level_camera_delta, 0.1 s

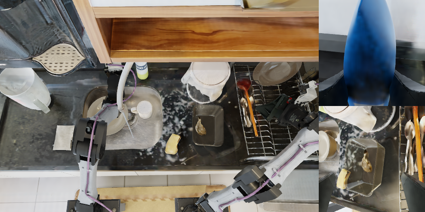R 395 826 310, -38 53 76, 84 54 4, 87. L -208 991 606, -15 2 99, 99 2 15, 45. Camera 1291, 0 93 36, 100 0 0

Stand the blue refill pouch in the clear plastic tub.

L499484500500500499455
